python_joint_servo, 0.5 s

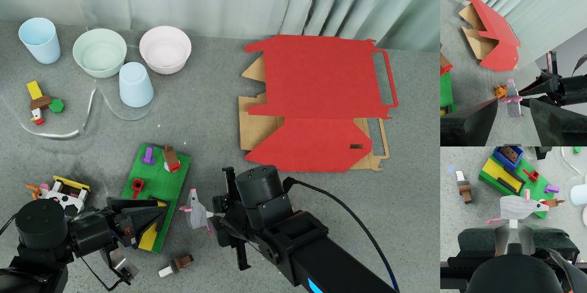R joints 24 101 56 -13 -14 103, 354 -46 128, 34 44 -83, 88 16 44, 12. L joints -10 108 32 55 52 146, 354 53 170, 43 -87 -24, -47 -44 77, 40. Camera 168 6 853, 40 -9 -91, -2 -100 8
right.servo_j([0.417, 1.757, 0.976, -0.227, -0.253, 1.790])
right.gripper.move(0.012)
left.servo_j([-0.175, 1.881, 0.558, 0.958, 0.901, 2.552])
left.gripper.move(0.040)

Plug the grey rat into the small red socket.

right.servo_j([0.449, 1.776, 1.050, -0.133, -0.255, 1.721])
right.gripper.move(0.000)
left.servo_j([-0.177, 1.884, 0.559, 0.958, 0.900, 2.551])
left.gripper.move(0.042)
